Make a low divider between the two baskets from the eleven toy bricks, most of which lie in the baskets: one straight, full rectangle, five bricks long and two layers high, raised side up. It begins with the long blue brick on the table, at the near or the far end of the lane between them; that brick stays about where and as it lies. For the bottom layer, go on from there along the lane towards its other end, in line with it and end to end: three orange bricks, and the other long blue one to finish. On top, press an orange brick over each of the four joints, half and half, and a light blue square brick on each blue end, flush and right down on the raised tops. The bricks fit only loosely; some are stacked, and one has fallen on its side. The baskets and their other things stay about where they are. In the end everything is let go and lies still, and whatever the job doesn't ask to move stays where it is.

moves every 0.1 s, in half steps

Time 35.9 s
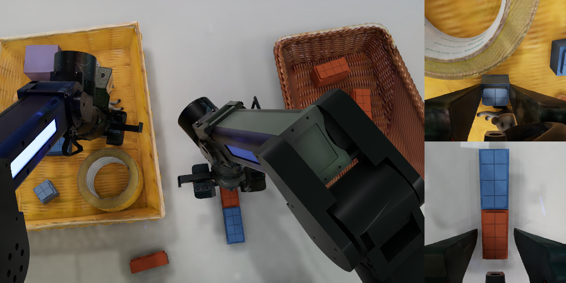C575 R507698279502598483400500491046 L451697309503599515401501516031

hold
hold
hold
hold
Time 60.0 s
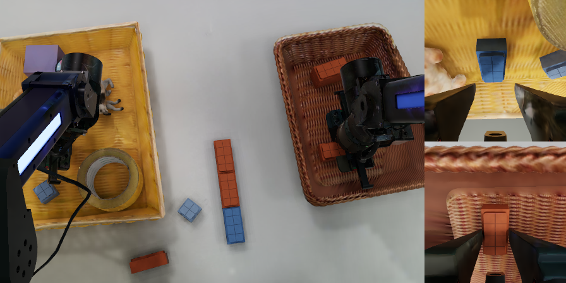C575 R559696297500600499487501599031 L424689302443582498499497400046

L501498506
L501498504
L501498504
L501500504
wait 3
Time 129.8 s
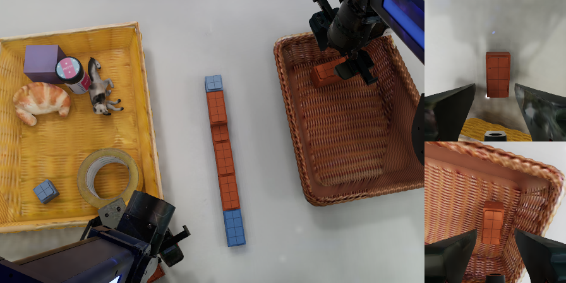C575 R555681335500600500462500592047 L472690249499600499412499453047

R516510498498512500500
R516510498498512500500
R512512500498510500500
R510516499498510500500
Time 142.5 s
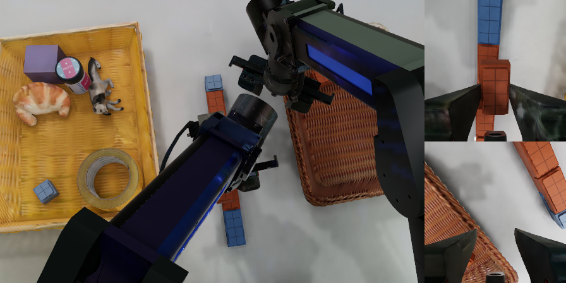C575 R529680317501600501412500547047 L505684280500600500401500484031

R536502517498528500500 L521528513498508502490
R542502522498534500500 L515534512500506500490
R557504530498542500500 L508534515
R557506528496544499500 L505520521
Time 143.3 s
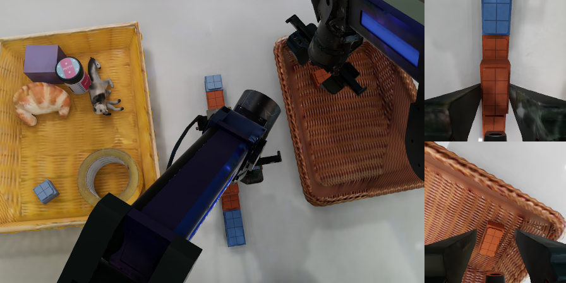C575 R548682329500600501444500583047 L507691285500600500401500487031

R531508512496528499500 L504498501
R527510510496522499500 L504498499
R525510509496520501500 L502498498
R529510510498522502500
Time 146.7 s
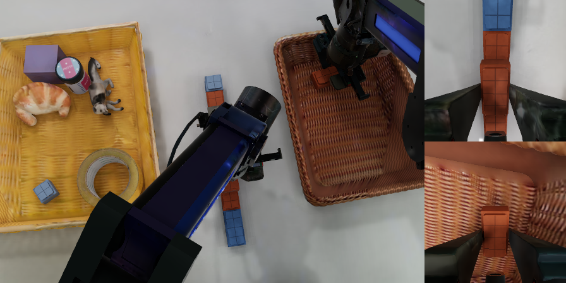C575 R558696334500600499470501595031 L508692286500600500401500488031

L498512502
L498514500
L500512500
L500510500
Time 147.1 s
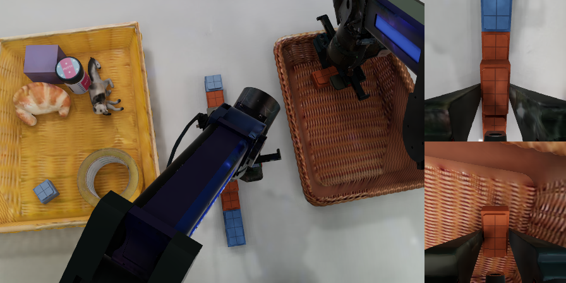C575 R558696334500600499470501595031 L507693286499600499401499487031

L500510500
L500504500
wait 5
L500500500
L500498500
R498480498500498500490 L500498500498500500516
R497460496 L500498500498500500516
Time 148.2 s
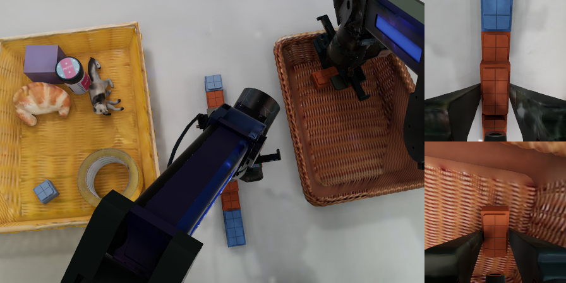C575 R558695334500600499470501595031 L507693286499600499401499487038

R486440484500488500490 L500498498500500500514
R475432473500480500490
R474444470498480500490 L502494500
R468456464498474500490 L503476504
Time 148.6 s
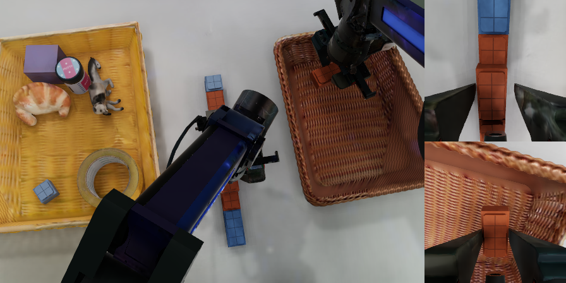C575 R555684329500600499461501592031 L507694285499600498401499487045

R464460451498470500490 L501460504
R463464457500470500490 L502458502
R459468458504468501490 L476456495498496502500
R458472452502466500490 L453454492498492502500
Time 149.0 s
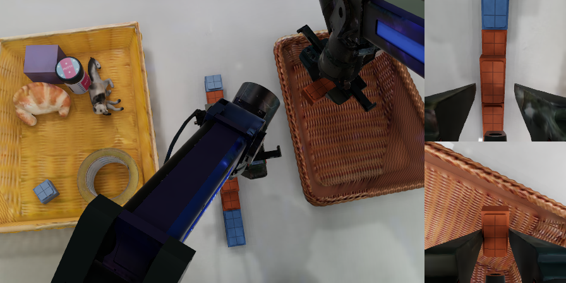C575 R548679320500600498445502584031 L505687285500600499401500486045

R465478461502472500490 L452458498500492500500
R466480465502472500490 L445472501500490500500
R469484462502472500490 L436484496500490500500
R463482459502470500490 L428486497500488500500
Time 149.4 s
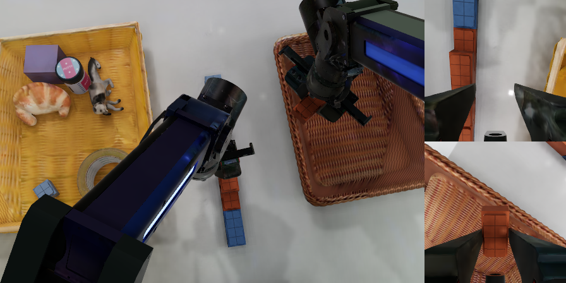C575 R542676311500600498432501573031 L494682284499600497402498479045

R461484459502470500490 L425486500502488498500
R463486459502470500490 L427488501502488498500
R463488457502470500490 L428490499502488498500
R463488459502470500490 L425492500502488498500
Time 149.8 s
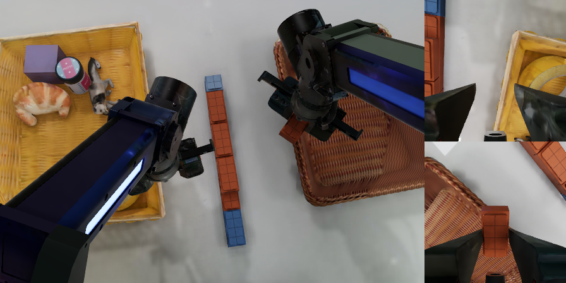C575 R536674302500600498420501560031 L479680284499600498404498471045

R463488459502470500490 L426492498502488500500
R463490459502470500490 L428494499502488500500
R463492457502470500490 L428494499502488500500
R463492457504470501490 L424496498502488500500
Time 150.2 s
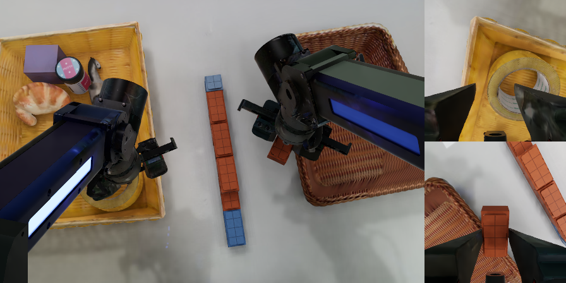C575 R529673293500600498411501545031 L465680283499600497407498462045

R463492459504470501490 L424496498502488500500
R463494459502470498490 L424496498502488498500
R463496459502470498490 L426496498502488498500
R465496457502470498490 L428498499502488498500
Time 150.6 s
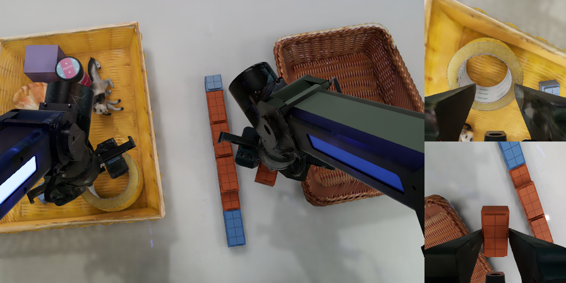C575 R522673284501600499404501528031 L450680282500600498411499454045

R467498459504470501490 L428500497500488500500
R465500459504470501490 L426500496500488500500
R465502459502470500490 L426502494500490500500
R460508452502468500490 L426508494500490500500
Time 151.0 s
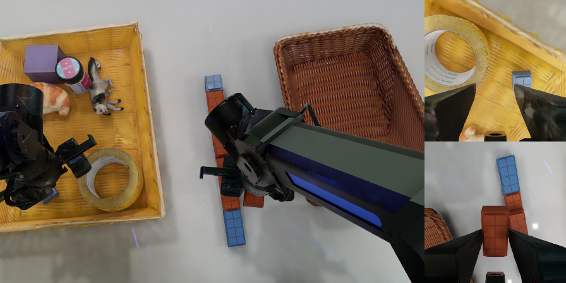C575 R516674275501600499401501510031 L436680282500600498415499447045

R456514448502464500490 L426514494500488500500
R465512459502472500490 L444514495500492498500
R473528474504480501490 L464520497500496498500
R482544482502486500490 L482526502502498498500
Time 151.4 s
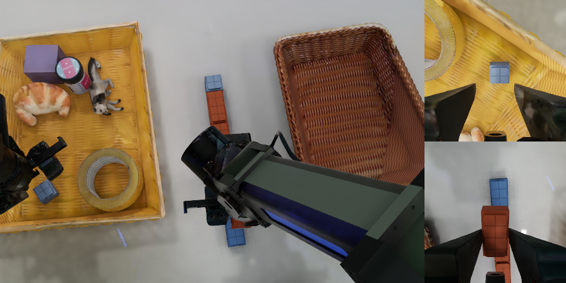C575 R510678268501600499400501494031 L426683281500600498419499442045

R484548482502486500490 L484528500
R489526493502490500490 L488518498
R492522499502494500490 L496514498
R496524501 L502514498
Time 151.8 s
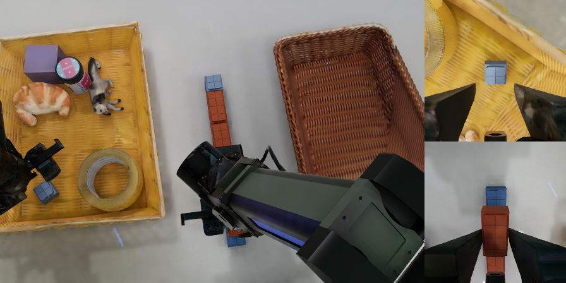C575 R509685266501600499401501490031 L424686281500600499419499441045

R496524501 L502514498
R496518503 L502512498
R496516503 L502510498
R495512507 L502506500
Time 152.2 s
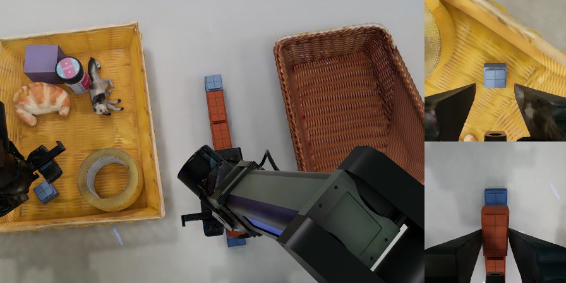C575 R509689266501600499401501490031 L424688281500600499419499441045

R494508511
R494506517
R498506516
R499502510
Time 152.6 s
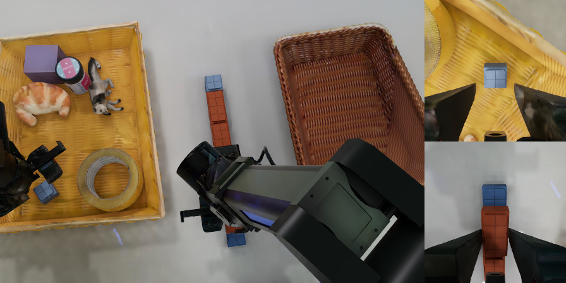C575 R509690268501600500401500490031 L424688281500600499419500441045

R499500506
R497498506
R499500504
hold
hold
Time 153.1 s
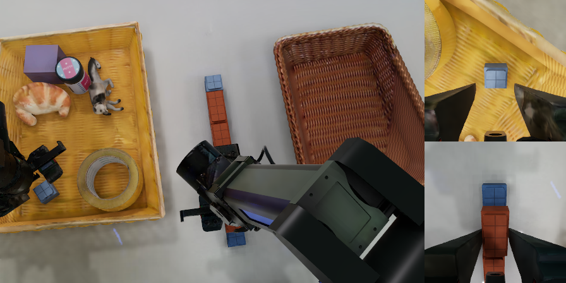C575 R508690268500600500401500489031 L424689281501600499419500442045

hold
hold
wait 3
R499500504 L500514500
R499500506 L500526500
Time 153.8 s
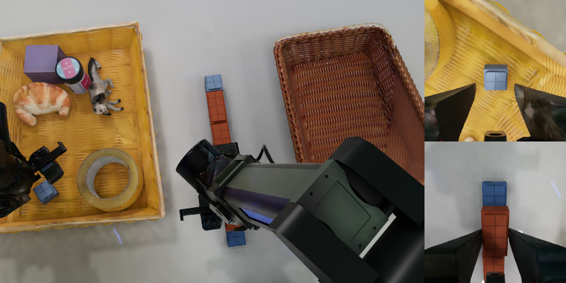C575 R508690269501600500401501489031 L425690281501600498419500442046

R499500506 L500532500
R501500504 L499526504
L497518508
R502502502 L497514508
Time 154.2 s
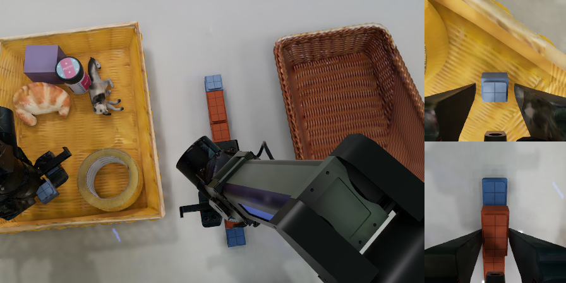C575 R508690270501600500401501489031 L425695280501600498419499442046

L499512506
L499508504500498500494
L499502504500498500494
R500502500 L499498504500498500460
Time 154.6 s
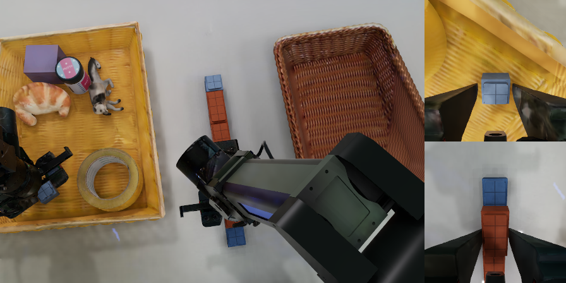C575 R508691270501600500401501489031 L425697281501600498419500442036

L500498502500498500460
L498500502500498500470
R500502500 L498500502500500500470
R500504500 L500500502500500500470
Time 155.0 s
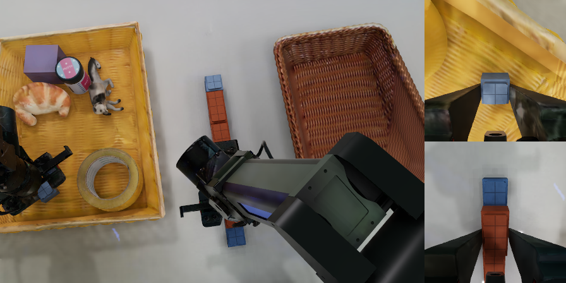C575 R508691270501600500401501489031 L425697281501600499419500442031

R500506500
R498510502
R498512502
R498510502
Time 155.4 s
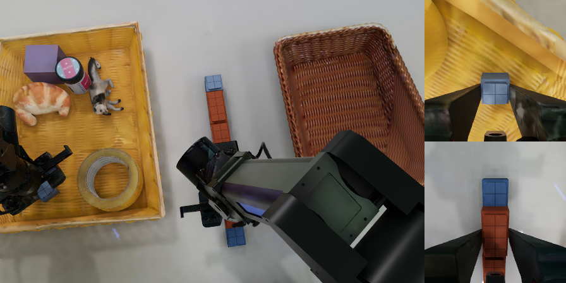C575 R508693270501600500401501489031 L425697282501600499419500442031

R500504500
hold
hold
R500502500500500500517 L500480498
R500502500500500500517 L502460498
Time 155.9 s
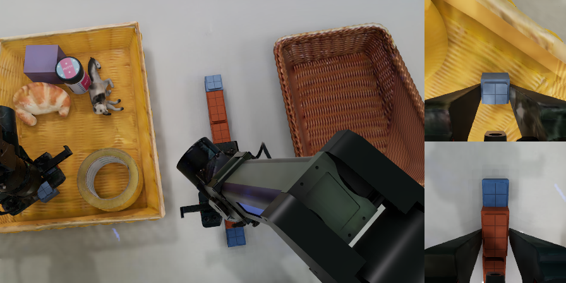C575 R509693270501600500401501489039 L425695281501600498419500442031

R500502500500500500515 L510434497
L519422496
L521434493
R500486500 L532442488
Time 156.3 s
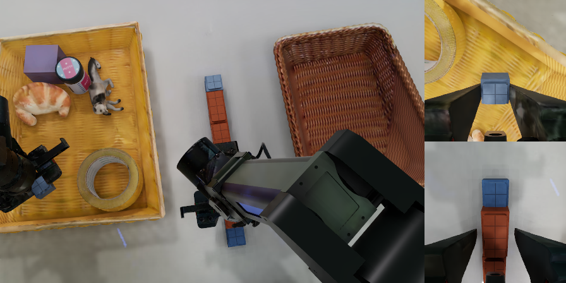C575 R508693270501600500401501489047 L428683281501600499418500442031

R502472500 L542444483
R502462500 L550438484
R512452504500498500500 L556446485
R520444505502496500500 L561454482
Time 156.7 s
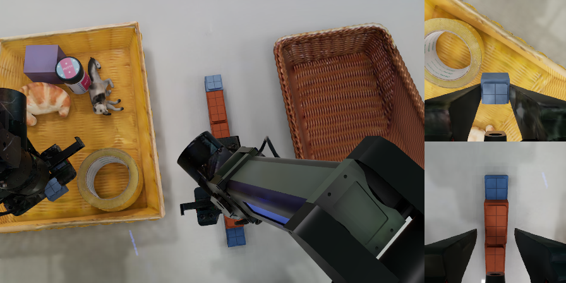C575 R509686271500600501401500489047 L438674278501600499418500443031

R523438507 L565460478
R535442513502492498500 L567464478
R548446518502488498500 L567470478
R556450521504486499500 L569476479
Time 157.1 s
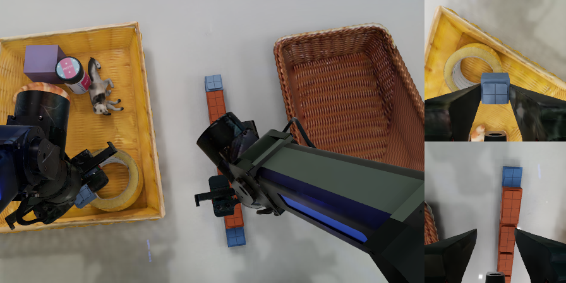C575 R516675274500600503401500484047 L451668275501600498418500443031

R559460524504486501500 L569480479
R563472526506484501500 L571484479
R565478529506482501500 L569488479
R559486528506482501500 L569494479
